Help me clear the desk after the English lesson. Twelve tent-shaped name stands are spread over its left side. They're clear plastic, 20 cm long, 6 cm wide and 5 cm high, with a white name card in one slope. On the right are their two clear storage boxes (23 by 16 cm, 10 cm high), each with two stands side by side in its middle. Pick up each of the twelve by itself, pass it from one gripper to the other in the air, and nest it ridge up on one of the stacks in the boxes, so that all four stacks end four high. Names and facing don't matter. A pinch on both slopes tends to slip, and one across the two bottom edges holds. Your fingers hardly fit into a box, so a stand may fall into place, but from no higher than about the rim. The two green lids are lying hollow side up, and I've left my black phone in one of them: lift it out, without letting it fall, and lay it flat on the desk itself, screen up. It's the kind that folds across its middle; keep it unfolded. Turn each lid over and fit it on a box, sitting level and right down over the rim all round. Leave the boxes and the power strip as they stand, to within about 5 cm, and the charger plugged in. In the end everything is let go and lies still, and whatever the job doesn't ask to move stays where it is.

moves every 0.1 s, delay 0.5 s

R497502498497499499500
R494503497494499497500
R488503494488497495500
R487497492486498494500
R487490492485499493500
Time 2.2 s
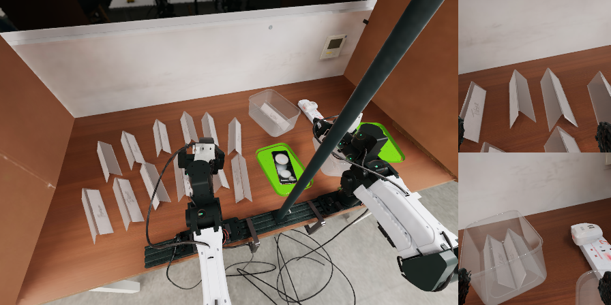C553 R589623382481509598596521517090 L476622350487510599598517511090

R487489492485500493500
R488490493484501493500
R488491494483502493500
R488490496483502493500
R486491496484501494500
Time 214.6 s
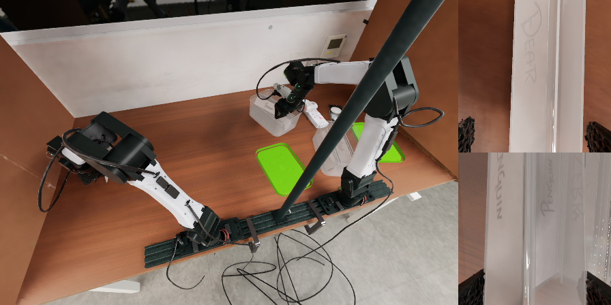C553 R559645413482595524584502555061 L377662350475589538583500556075

R495498502501497499511 L507508505499501499495
R495497502501497500505 L507507505499502499494
R494497501501497500500 L508506505499502499494
R494497501501497500500 L508506505499502498494
R494497501 L508506505499502498494
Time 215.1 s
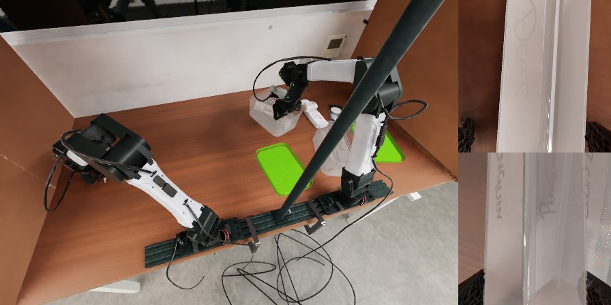C553 R559649414487598517583501556063 L375666353474588539583500556075

R495497501 L508506504499502498494
R495497501 L507506503499501498494
R496497501 L507505502499501498494
R498498500 L506505501499501498494
L506505500499501499494
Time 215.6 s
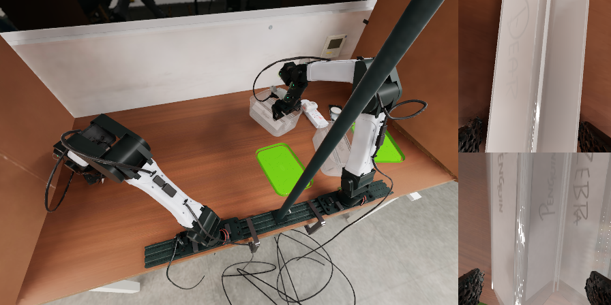C553 R559649415487598517582501557072 L375667353473588539583500556064

L505505500499501499495
L505505500499501498495
R500498499 L505496499499501498507
R500495500 L505486500
R500491501 L504470500499504499500
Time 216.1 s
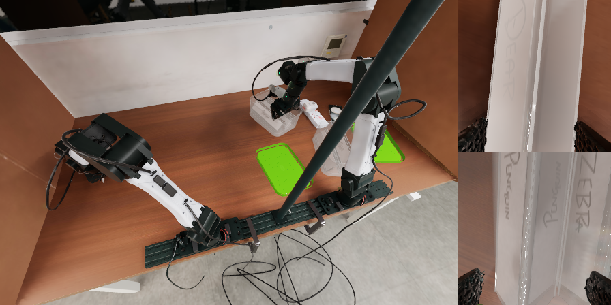C553 R557648415486597519581500559072 L376667354474588539583500555058

R500488501 L501456501500508501500
R500488501 L495450502502509504500
R499483501 L492436506505516507500
R499477502 L493425508507521509500
R498472500502499501511 L503426512509525510500
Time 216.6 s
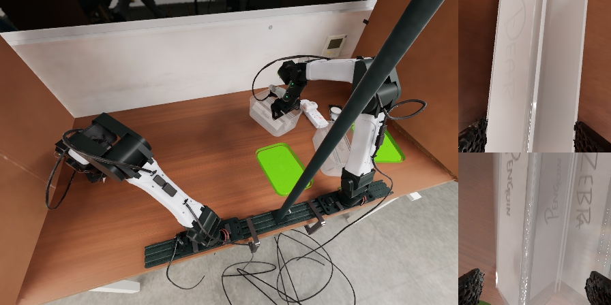C553 R557647415487598517581501559072 L377667354477590537584499555058

R497470497503497502511 L514432514510527511500
R498476496503497502506 L513445511509521510500
R497478493504495503500 L519455513509520509500
R496477490505493505500 L530463514508520507500
R496477488505493505500 L535468512507520505500
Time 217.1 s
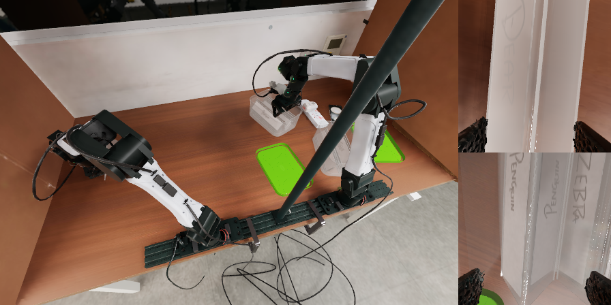C553 R557642414487598516581501559074 L383659353491593535591494541058

R497482484504492505500 L539470512506521504500
R496490481503491505500 L540471511506521504500
R496494482502492505500 L536472510506519504500
R495494481502491506500 L537472510507520504500
R495493481502490506500 L539473510507521504500
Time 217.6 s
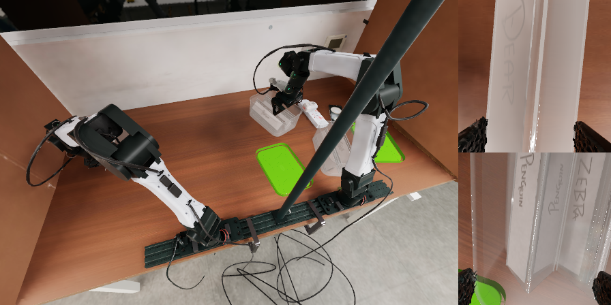C553 R557637413487598516578500563082 L392649357497591540599496517058

R495492482502491506500 L535474509507519503500
R494492482503491506500 L536474510507520503500
R494493481503490506500 L539475510507521503500
R495494482502492506500 L534476508507518503500
R495494482502491506500 L535475509508519503500
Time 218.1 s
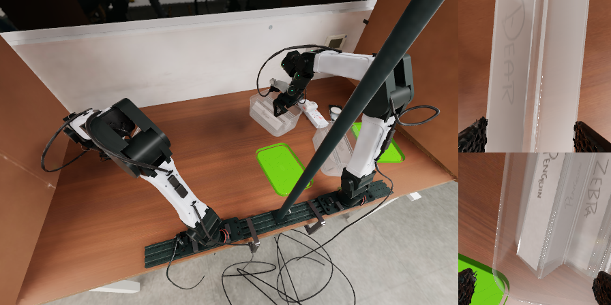C553 R556636408482597517571501570082 L407647360508591540600495492058

R495494481502490506500 L538475508508520502500
R495494482502491506500 L533477507507518502500
R494493482503491506500 L535477508507519501500
R495494481503490506500 L538478508507520501500
R496495482502492506500 L532478507508517501500
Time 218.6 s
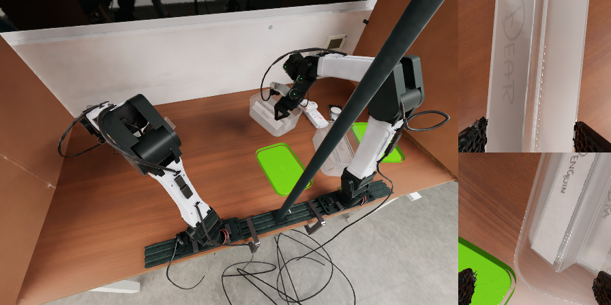C553 R555636403477596516564502577082 L422644363518591538594495467058

R495495482502491506500 L534477508508518501500
R494495480502490506500 L537477508508520501500
R495495482502491506500 L533478507507517501500
R495494482502491506500 L535478508508518500500
R495495480502491506500 L537478507507519500500
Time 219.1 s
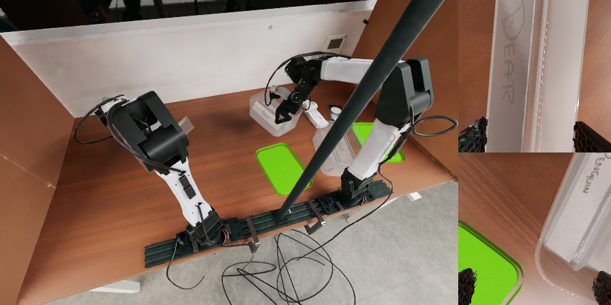C553 R554636398472595516555502584082 L436643366527591532583494445058

R495496482501492506500 L532478507508516500500
R495496481502491506500 L534477509508517500500
R495496480502490507500 L536476509508518500500
R495496481502491506500 L532475509508516500500
R494495481502491506500 L531474511509517500500
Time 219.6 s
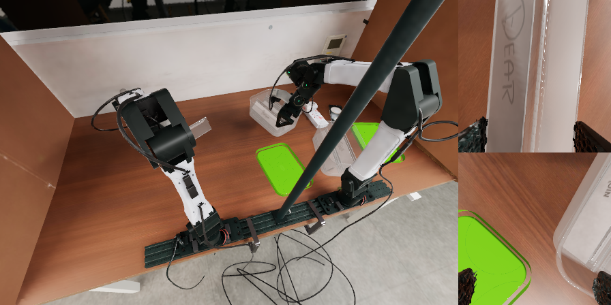C553 R553636393468594514546503589082 L449642369535590525568494427058

R494496480502491506500 L532473513510518500500
R496497481501491506500 L530474514510516499500
R496496482501491506500 L533476514509517499500
R495497481501491507500 L535478514508517498500
R495497481501491506500 L533480513507516498500
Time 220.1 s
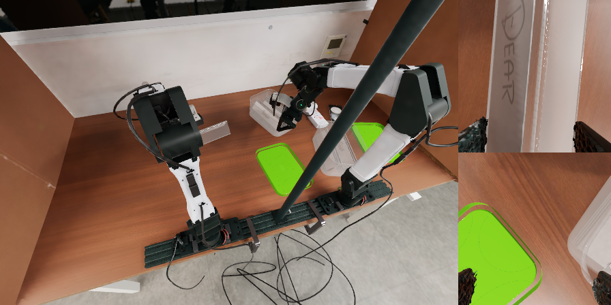C553 R552636388464592512537502593082 L464641370541590514548492413058

R495497480502491506500 L534483513505516497500
R495497480502491506500 L534485513505516497500
R496497481501491506500 L534485514505516497500
R497497485501494506500 L523485510505511497500
R497497486500495505500 L518485509505508497500
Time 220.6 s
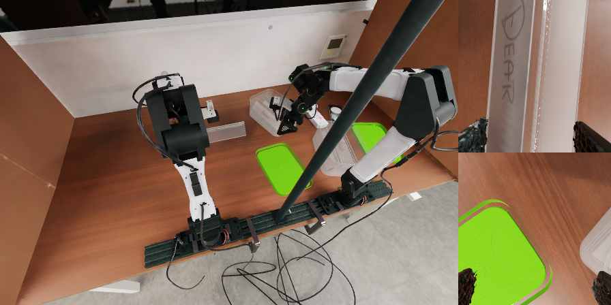C553 R551636384460591509527502596082 L478637373543590507526495404058

R497497486500495505500 L516485508505507497500
R497497486500495505500 L518485509505507497500
R498498487500495505500 L517486508504507496500
R498498487500496505500 L514486507504506496500
R498498488500497504500 L511487507504505496500
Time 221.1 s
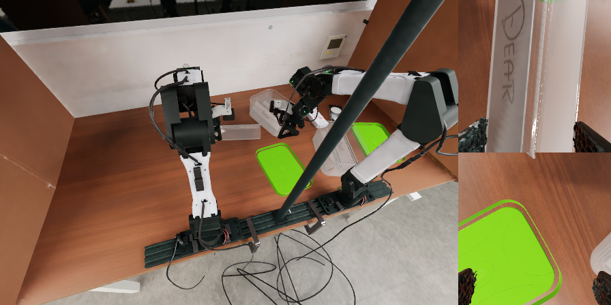C553 R550636379456590507518501598082 L491636376544590498506495400058

R498497489500497504500 L511486507505504496500
R498497490500497504500 L511486507505504496500
R498498490500497504500 L511486506504504496500
R498498489500497504500 L510486506504503496500
R499498490500498504500 L507487505504502496500
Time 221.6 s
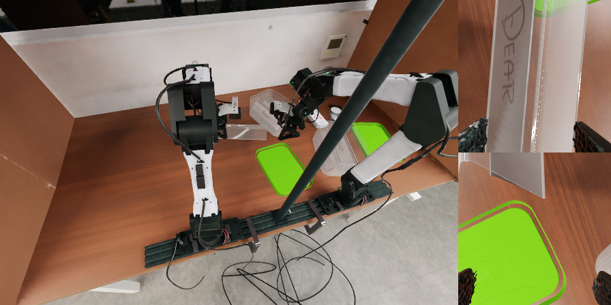C553 R550636377455589505514501599082 L497635377544590494497495400057

R499498491500498504500 L504487505504501496500
R499497492500499504500 L503487505504500496500
R499497492500499504500 L503487505504500496500
R499497494500499503500 L502487504504500496500
R499499496 L502487504504500496500
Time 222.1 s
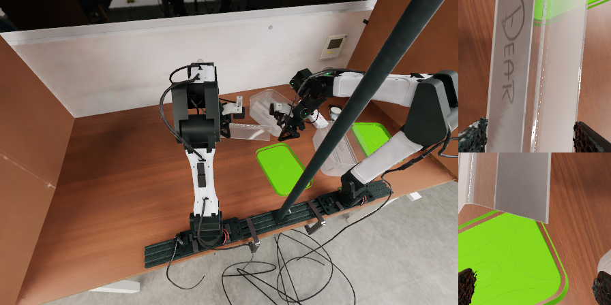C553 R549636376454589504511501599082 L500635378544590492492496400057

R499501498 L502488503503500497500
L501490502502500498500
L500493502
L499496501
L499497500
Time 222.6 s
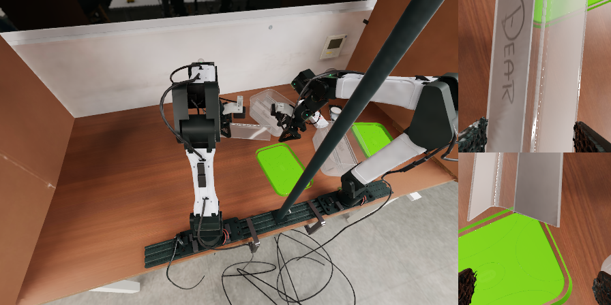C553 R549635375452587504510501599082 L501635379544589493491497400057

L499498500
L499498500
L499498500
hold
R497496495500504497508
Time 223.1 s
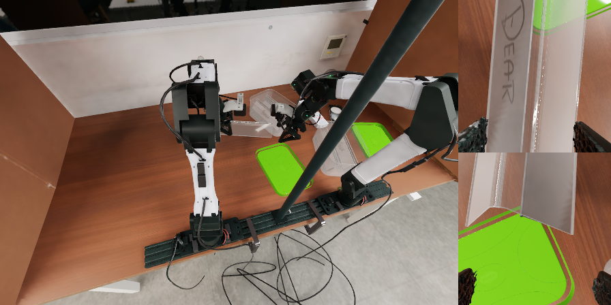C553 R549635374451587504510501600082 L502632379547588494490498400057

R493493490499508494508
R496494493499509494500
R501495500500509496500
R497496508501507497500
R490496508501505498500
R479497509501504499500
R473498513501504499500
R477500513500504498500
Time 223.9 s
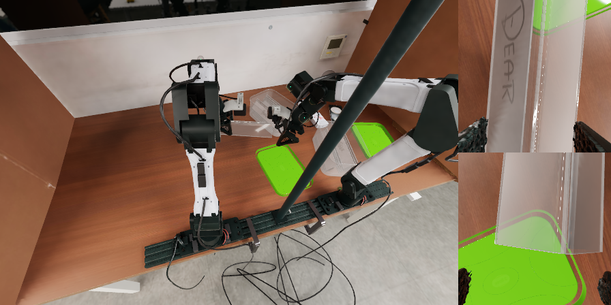C553 R546634370454589504512502599089 L502632379547588494490498400057

R481500512500504498495
R482498513501504499495
R483498512501504499494
R485499512501504499495
R489499511501503499500
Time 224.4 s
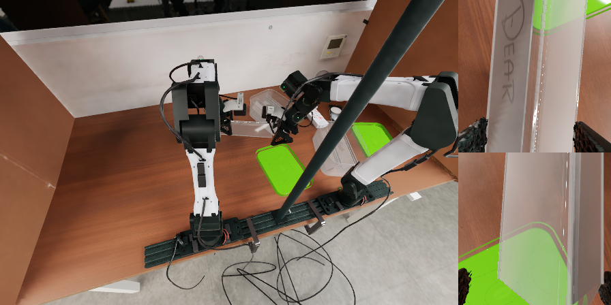C553 R540634370455589505513502599089 L502632379547588494490498400057

R490499511501503499500
R489499511502503499500
R488499511502503499500
R488499511501503498500
R490499511501503498500
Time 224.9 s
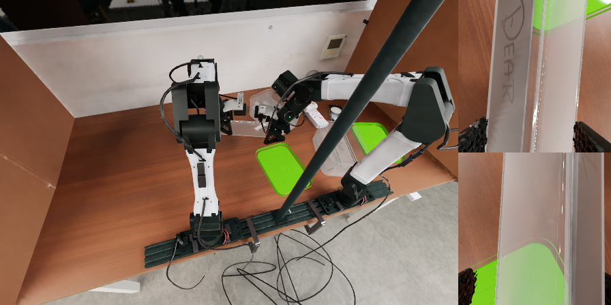C553 R535634371455589504514502599081 L502632379547588494490499400057

R493499511501503499495
R496500509501503499495
R496500509501503499494
R496500509501503499494
R497500509501502499494
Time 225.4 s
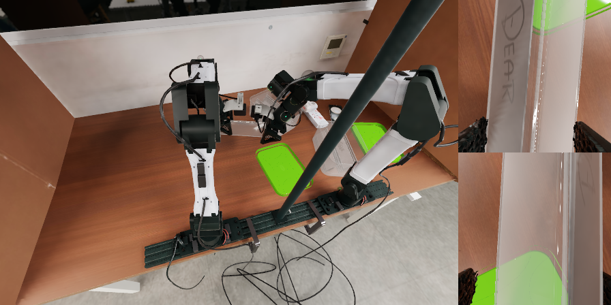C553 R531634372455589505514502599081 L502632379546588494490499400057

R497499507501502499494
R498499505501501499494
R499499503501501499494
R500500501500500499494
R501501500500500500494
